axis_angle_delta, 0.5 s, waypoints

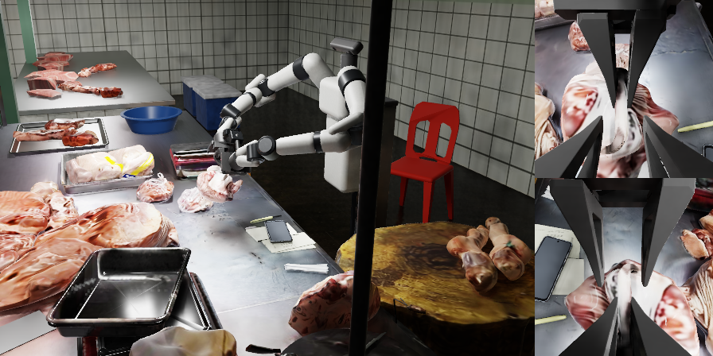R 457 5 232, 14 76 -63, 98 -2 20, 10. L 456 38 235, 10 -82 -57, -98 2 -19, 36. Camera 931 1690 831, -33 -88 -34, -94 35 0

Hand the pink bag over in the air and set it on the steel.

right position: -0.1 0.1 0.0; rotation: 0.48 0.70 0.53 0.2; gripper: 0.0
left position: 0.3 -0.1 -0.3; rotation: 0.43 0.16 0.89 0.5; gripper: 0.0
